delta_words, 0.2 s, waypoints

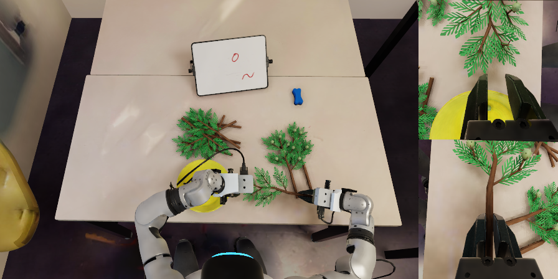R 278 937 215, -78 56 28, 17 -25 95, 8. L 75 903 227, 52 85 12, 0 14 -99, 21. Camera 1008, -1 92 40, 100 1 0

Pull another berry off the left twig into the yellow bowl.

R right 0 close 8 L right 35 up 3 near 12 ccw 1 open 1
